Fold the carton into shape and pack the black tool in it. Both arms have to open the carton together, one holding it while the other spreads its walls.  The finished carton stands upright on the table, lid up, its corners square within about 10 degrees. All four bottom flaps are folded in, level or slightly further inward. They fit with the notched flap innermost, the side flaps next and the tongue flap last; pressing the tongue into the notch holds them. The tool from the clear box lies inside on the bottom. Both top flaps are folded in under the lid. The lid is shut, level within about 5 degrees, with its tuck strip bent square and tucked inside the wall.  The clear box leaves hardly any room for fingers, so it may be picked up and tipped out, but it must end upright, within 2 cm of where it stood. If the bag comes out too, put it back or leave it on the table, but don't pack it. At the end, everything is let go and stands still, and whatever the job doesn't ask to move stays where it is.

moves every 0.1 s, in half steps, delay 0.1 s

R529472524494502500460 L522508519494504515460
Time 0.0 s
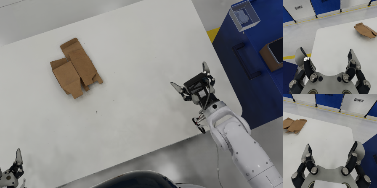C574 R533742340451518585585487551116e600711217 L388741273470518594595517527116e434710143

R560444549485504501460 L547516540488506530460
R577420567487506499460 L562518550485508533460
R575418566487506499460 L563518553486508531460
R577426567486504499460 L561518552488508532460
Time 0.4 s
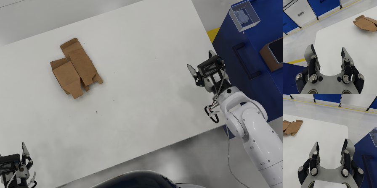C574 R546731350454529584586494550058e604709223 L397744281470520593589541520060e433712147

R580428570486504499462 L561520552487510534460
R587444575486506499478 L561520552485510533474
R590458578484508498490 L559518551487508534488
R595480580482508497500 L561516552487508534500
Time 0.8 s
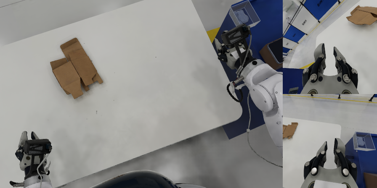C574 R562722364456540580588500548020e609704236 L409748291470522593577564510020e433715156

R595490582483508500500 L561518552486508531500
R597504581481508499500 L561516552488508532500
R594512579479506498500 L561518552487508534500
R582512571481506499500 L561520552485508533500
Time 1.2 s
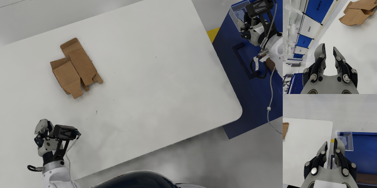C574 R581722379460552576590506544020e611697251 L420752300469524592559581499020e434717166

R572510563485506501500 L561518552485510533500
R549506545489504500500 L559518551487510534500
R533504530493504502500 L559520551486508535500
R514500514 L561526552484508535500
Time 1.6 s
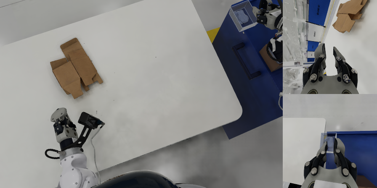C574 R592724388462557572591509541020e609691262 L432756310467526591536592487020e438719178

R507502505 L561528552485508533500
L553536544488508530500
L547544540490506526500
L530538527490504520500
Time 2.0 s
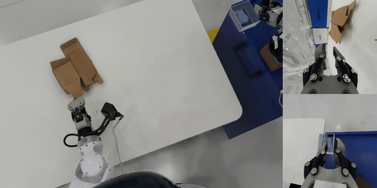C574 R593724389462558572591510540020e608690264 L442763319466527590515596477020e443718190

L521524519495504513500
L507510509497502507500
L503504503
hold
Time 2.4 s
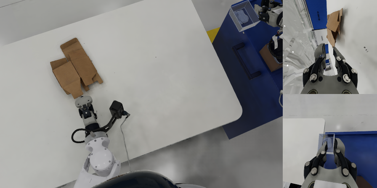C574 R593724389462558572591510540020e608690264 L445767321466528590509596474020e446717196

hold
hold
R506518502 L499516508
R510534506498502499500 L495534513
R510542506 L492542516
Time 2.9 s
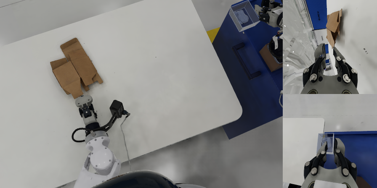C574 R594728390463558572591509540020e607690264 L445769323466527590509596475020e447716199

R503538508 L486540518
R499536508 L479522526502500501500
R495534507 L474506533
R495532509 L471498536
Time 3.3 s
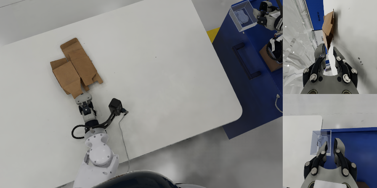C574 R595735391463559572591509539020e605690267 L442775327467526591508596475020e450712207

R495530509 L473496537503498499500
R496518505 L482498523
R497506501 L493500508
hold
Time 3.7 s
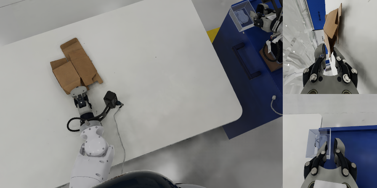C574 R595739392463559572591510539020e603691268 L439774332466525591509597476020e452709214

hold
hold
hold
R497500501502500501480 L498492499501500496481
R497500501502500501480 L496484500505500491481
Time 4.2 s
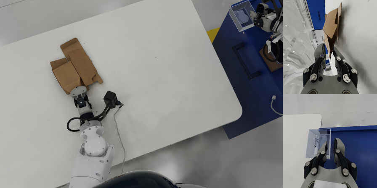C574 R594738392463558572591510539009e603691268 L439773332467525591510597477010e451709213

R498500499500500500491 L503488486506498496491
L513500471
R500476500 L523504464502502501500
R500452500 L523502464504502501500
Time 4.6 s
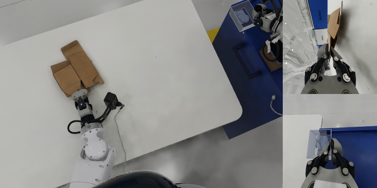C574 R594738392463559572591510539002e604691267 L441772329466523591512597480002e450712208

R488434491 L521504463503500503500
R476432480 L522504466503500503500
R445454455 L522504466504500501500
R423472438 L520504465506502502500e488508476
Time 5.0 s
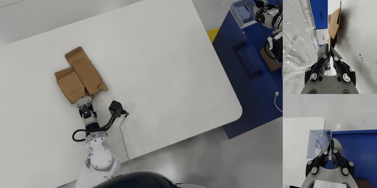C574 R589726388464558573592510538002e607693261 L445772322465520592511598482002e449715202

R411492426507492492498 L513504477e485504488
R411500426513488488498 L507504492
R419510432521484485498
R428516437524480482498
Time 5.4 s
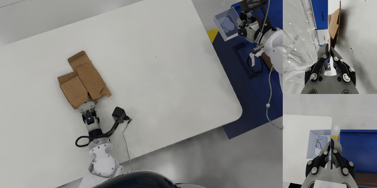C574 R572725374463554575589499545002e611698249 L446773319466519592509598484002e448716199

R440524444523482479498
R444526450525482480498
R444528450525480480498
R445530448523480479498
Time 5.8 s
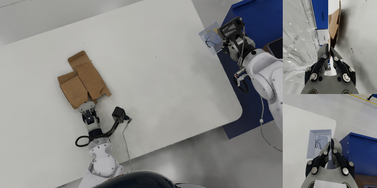C574 R562728366461546580582479553002e613700240 L446773319466519592509598484002e448716199

R444528450523480479498
R444528450522480481498
R446530451524482482498
R446532451524482482498 Le490498505
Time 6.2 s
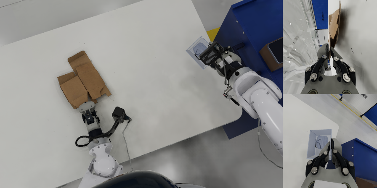C574 R550733356457536582568454556002e614700234 L446773319466518592509598484002e448716200

R442542450522480481498 Le490498505
R444546452523480479498
R446564451523482479499
R448576452522482481498
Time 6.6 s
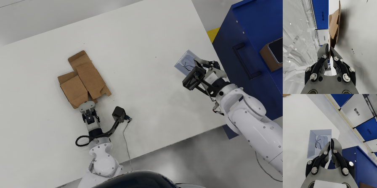C574 R540742347451528582552434554002e613702231 L446772319466518592509598484002e447716200

R452578458519484484498
R460570465517486485498
R471550476511490489498
R478534485507492494498
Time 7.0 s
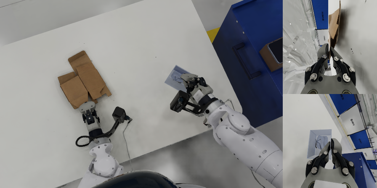C574 R532756339446525580539422550002e609705231 L447773319466519592509598484002e447716200

R489512496505496498498
R496504499
hold
R497496501
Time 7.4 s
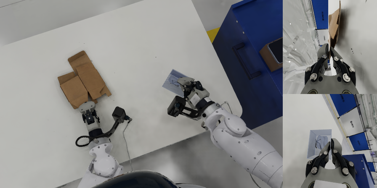C574 R531758338445524580537421549002e608706231 L447773319466519592509598484002e447716200

R497496501
R498496499514494480499 L500508500493498502518
R498496499529488458498 L502518501486496503518
R498498499534486451498 L503512508490498503513
R498498499533486453498 L501506513
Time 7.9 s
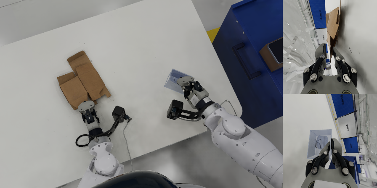C574 R530757338445523580513408536002e609705233 L446774319464523591508597478018e448715202

R500500500532486452498 L497506514
R500500500532486450498 L495506513
R500498500534486451498 L495506507
R498498499534486451498 L497506501
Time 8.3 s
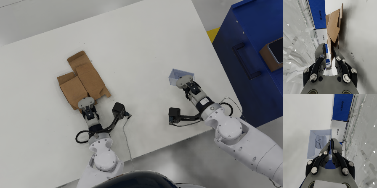C574 R530757338445523580476404511002e611702237 L445774322465523591508597478018e449714204

R499500502532486450498 L501506498
R499500502532486450498 L501506498
R499498502519492473498 L501506498
R498498499505498493498e505490515 L501506496
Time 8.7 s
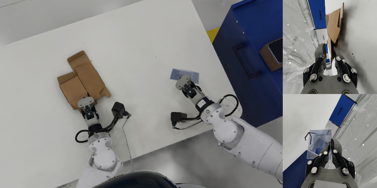C574 R530758338445524580448415490002e612700241 L445774322464523591508597478018e449714205

Re504492512 L501506496
L501506496
L501506496
L501506496
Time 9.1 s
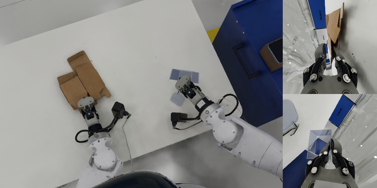C574 R529758338445524580448416489002e613699242 L445774322464523591508597478018e449714205

L501504498
L501504498
L501506496
L501506496
L501504498
R502500501477510536498 L494508504491500495500
R502500501453520572498 L487510512484500492500
R504500500445524581498 L483504515490500494500
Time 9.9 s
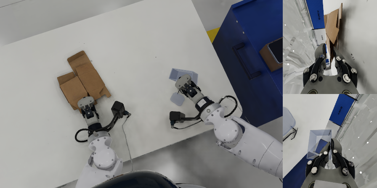C574 R529757338445524580471405508002e612700240 L445777323466530589511595472018e448714205

R504500500445524580498 L482496519
R502498501446522582498 L486496518
R500498500446522582498 L491496518
R526462521459522555498 L495496513
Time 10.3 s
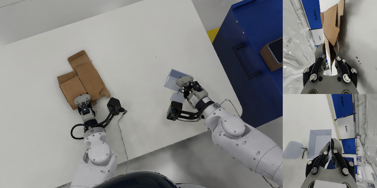C574 R530757338444523580525413543002e611703235 L442777326466532588512595471018e447713207

R547422538471520530498 L500496506
R556402550477520521498 L501496503
R553412546477518521498 L503496503
R553430546477518521498 L501496503
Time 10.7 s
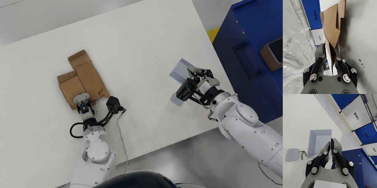C574 R540743346450531581554438557002e615699234 L441777326465531588512595471018e448712208

R556440550477520521498 L501496503
R556454548477520521498 L501496503
R556462550477520521498 L501496503
R555466552476520523498
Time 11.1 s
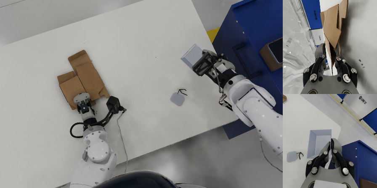C574 R551734355456540581570459558002e616697236 L441776327466531589512595471018e448712208

R557466552476520523498
R559468553475520520498
R559468553475520520498
R559466553477520521498
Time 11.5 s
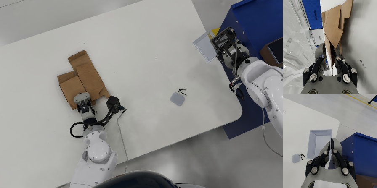C574 R562730365460549577583483554002e615697241 L441776327466531589512595471018e448712208

R561466554477520521498
R571470564477520521498
R583474573477520521498
R594488579486516514498
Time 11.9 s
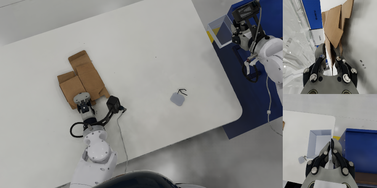C574 R575726376462557572590505543002e612695251 L441776327466531589512595471018e448712208

R594500579493510508498
R586522570497506503498
R578528565
R547548538
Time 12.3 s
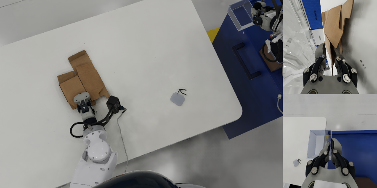C574 R592729390463558572591508540002e608691263 L441776327466531589512595471018e448712208

R519560518
R501554503
R500534500
R501512503
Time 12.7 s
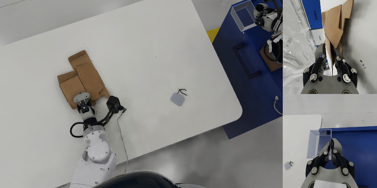C574 R595738392463558572592509539002e604690268 L441776327466531589512595471018e448712208

R499506502
hold
hold
hold
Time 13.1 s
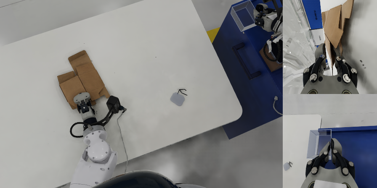C574 R595738392463558573592509539002e604690268 L441776327466531589512595471018e447712208

L497498501499502502500
L497494501
L493496502501506503500
L493500502503508503500
L492502499
